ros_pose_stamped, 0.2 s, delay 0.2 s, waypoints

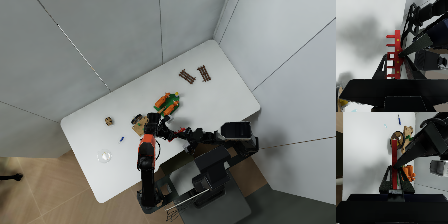R 236 15 115, 52 66 -53, 67 7 74, 11. L 250 30 109, -39 -68 -62, -72 -20 67, 39. Camera 119 148 1462, 20 -10 -98, -46 -89 0
right_pose: {position: {x: 0.2356, y: 0.0151, z: 0.1151}, orientation: {x: 0.483, y: 0.730, z: 0.481, w: 0.040}}
right_gripper: {position: 0.0115}
left_pose: {position: {x: 0.2505, y: 0.0302, z: 0.1086}, orientation: {x: 0.774, y: -0.459, z: 0.006, w: 0.436}}
left_gripper: {position: 0.0385}

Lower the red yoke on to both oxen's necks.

right_pose: {position: {x: 0.2379, y: 0.0152, z: 0.1170}, orientation: {x: 0.486, y: 0.728, z: 0.483, w: 0.044}}
right_gripper: {position: 0.0000}
left_pose: {position: {x: 0.2496, y: 0.0295, z: 0.1093}, orientation: {x: 0.776, y: -0.457, z: 0.008, w: 0.434}}
left_gripper: {position: 0.0510}
